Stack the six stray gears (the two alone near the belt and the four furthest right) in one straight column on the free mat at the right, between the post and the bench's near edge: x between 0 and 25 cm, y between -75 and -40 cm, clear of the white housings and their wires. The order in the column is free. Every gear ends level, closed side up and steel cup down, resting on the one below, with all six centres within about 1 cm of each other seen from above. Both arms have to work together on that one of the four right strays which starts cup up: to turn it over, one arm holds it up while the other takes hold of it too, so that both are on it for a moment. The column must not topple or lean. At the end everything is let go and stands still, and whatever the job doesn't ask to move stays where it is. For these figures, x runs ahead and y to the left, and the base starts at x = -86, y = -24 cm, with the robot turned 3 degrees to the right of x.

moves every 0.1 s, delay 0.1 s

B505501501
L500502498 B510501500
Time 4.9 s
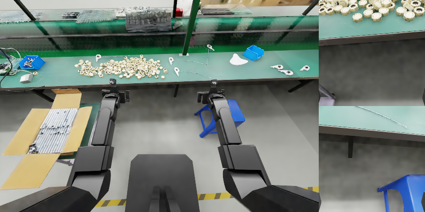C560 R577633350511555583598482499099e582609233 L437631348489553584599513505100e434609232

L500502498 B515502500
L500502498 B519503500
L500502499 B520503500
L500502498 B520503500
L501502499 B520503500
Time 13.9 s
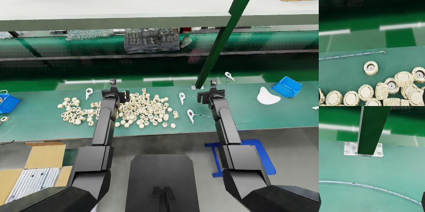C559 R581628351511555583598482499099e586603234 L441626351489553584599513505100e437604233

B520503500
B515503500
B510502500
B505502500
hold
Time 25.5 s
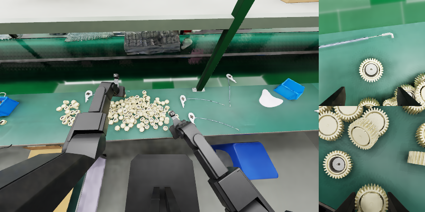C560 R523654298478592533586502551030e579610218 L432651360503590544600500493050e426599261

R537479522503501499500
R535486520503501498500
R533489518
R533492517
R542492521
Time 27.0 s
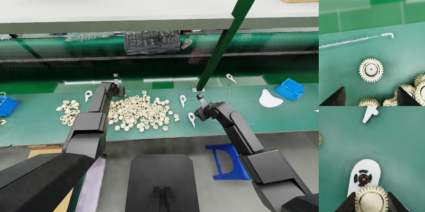C560 R562645321479591537586499551030e603600231 L432651360503590544600500493050e426599261

R531498513
R540497518
R534496513500503498500
R526500510
R521503509
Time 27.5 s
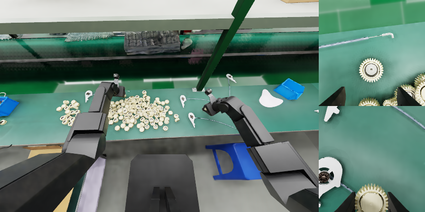C560 R572645327478591536586500551030e608596236 L432651360503590544600500493050e426599261

R525503511
R524501510500501498490
R517504507
R513506504499501499504
R511505504
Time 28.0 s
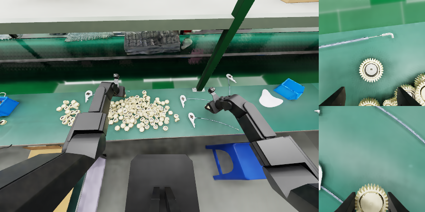C560 R578647331479591536586500551030e610594239 L432651360503590544600500493050e426599261

R510505504
R509503503500501499490
R507505501
R505506501500500499504
R503505501
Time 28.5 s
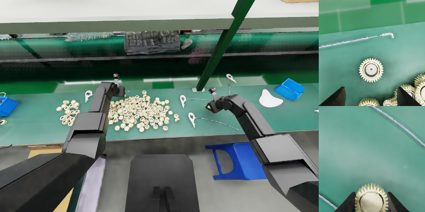C560 R580650333478590537587500550030e610594240 L432651360503590544600500493050e426599261

R504502500499500498490
R504500500
R503498501500500499504
R504499500
R504499500
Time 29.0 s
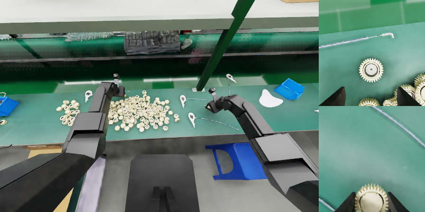C560 R580650333479591537587500550030e610594241 L432651360503590544600500493050e426599262

R502499500500500499490
hold
R501502501500500500504 L500501501497500500500
R500504501 L500502502495500500500
R499511502500500500490 L501504506492501501500
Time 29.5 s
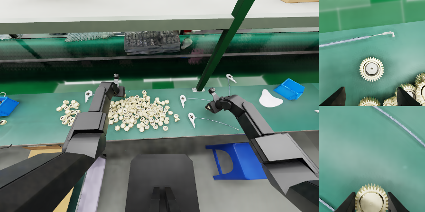C560 R581651333479591536587500550030e610594241 L431652361503591541600500493050e426598264

R496517503 L502508507488501501500
R497518503499500500504 L502511506490500500500
R494517502 L504512504494500500500
R493513502499500501490 L504515498495501500500
R495510501 L505512498496501500500
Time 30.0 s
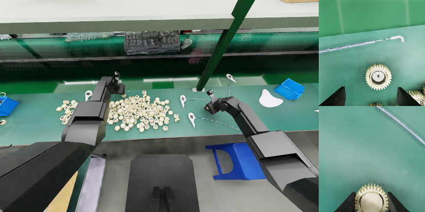C560 R581658335480591537587498550030e609594244 L430655363501596528600501493050e426593272

R495508502500500500504 L505508501
R495508501 L506506503
R494508501 L507508501
R495507501499500501490 L507508500
R495506501 L508506500
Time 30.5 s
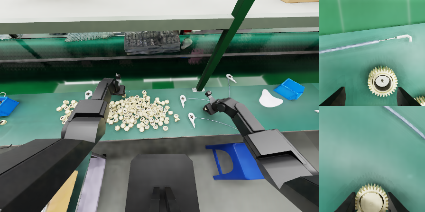C560 R581661335481591536587498550030e607595245 L429659363501596527600501493050e426591275

R495505502500500501504 L509504501
R495504500 L509503502
R495502500500500501490 L509502501
R496501500 L509501501
R496501500500499501504 L509500501
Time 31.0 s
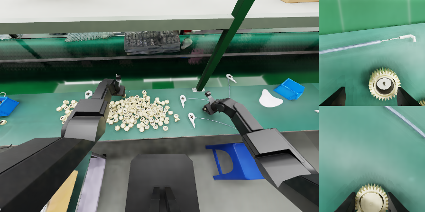C560 R581662336481591536587498550030e607595246 L428659364501596527600501493050e426591275

R496501500 L509501501
R496500500 L509500501
R496500500500500501490 L508500501
R497500500 L504500501
R499499500500500500504
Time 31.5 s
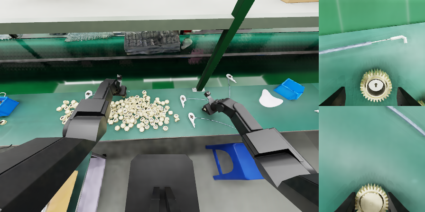C560 R580662336480591536586499550030e607595246 L431660364501596527600501492050e427591276

hold
R499499500500500500490
R499500500 L502504500
R499501501500500500504 L504507501
L504509500
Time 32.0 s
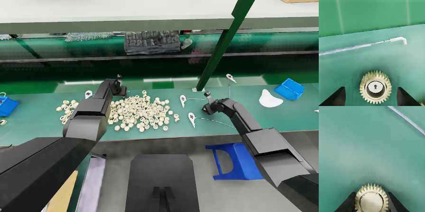C560 R579662336480591536586499550030e606595246 L431661364501596527600501492050e427591276

R500502501 L503509500
R501502500500500500530 L500506499499499500474
R501502500500500500530 L499503499499499500474
R501502499500500499520 L500501500500500500486
R501502499 L500501500500500500494
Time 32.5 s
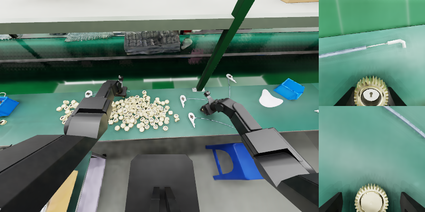C560 R579662336480591537586499550059e606595246 L432663365501596527600501492030e428590278

R500502499 L500501499499500500494
L500500499499500500494
L501500500500500500504
R500496499 L500497500
R500491499 L501493499
R500482500 L501483500
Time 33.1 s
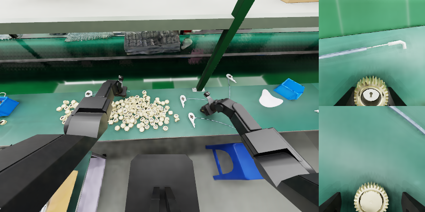C560 R580663335481592535586499551059e606595246 L432662364501597525600501492030e428590278

R500474500 L501474501
R498468501504499504500 L503472497502500497500
R496469496506497506500 L506471494502500494500
R497475490508495507500 L512472490502500490500
R492478488510493509500 L519475486502500486500
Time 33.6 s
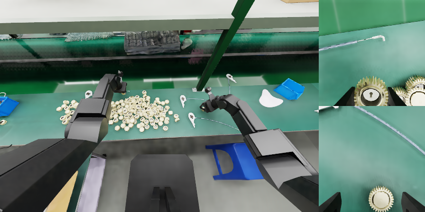C560 R574651336471587540584503554059e608595243 L437649363508597524599494490030e429594273

R490483487510492510500 L522480482502500484500
R489484488510492511500 L528484480501501483500
R497490490506496507500 L519490486501500489500
R497490490506496507500 L517489487501500488500
R491486489509493510500 L522485482500500484500
